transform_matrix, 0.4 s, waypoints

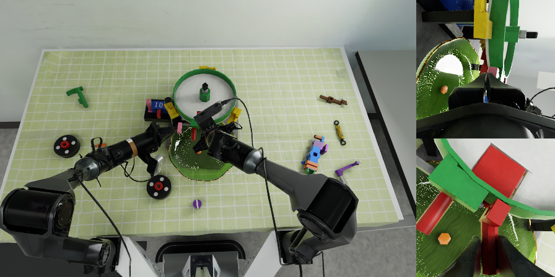R 339 -45 133, 53 5 -85, 46 -86 23, 14. L 349 85 142, 54 -77 -34, 20 -28 94, 0. Camera -3 1 868, 41 -4 -91, -4 -100 3
right matrix: 0.715 0.458 0.528 0.339 0.510 -0.859 0.054 -0.045 0.479 0.231 -0.847 0.133; gripper: 0.014
left matrix: 0.818 0.202 0.539 0.349 0.576 -0.278 -0.769 0.085 -0.005 0.939 -0.344 0.142; gripper: 0.000

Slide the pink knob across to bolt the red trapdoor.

right matrix: 0.714 0.459 0.529 0.339 0.511 -0.858 0.055 -0.045 0.479 0.231 -0.847 0.133; gripper: 0.000
left matrix: 0.815 0.202 0.543 0.350 0.579 -0.277 -0.767 0.080 -0.004 0.939 -0.343 0.141
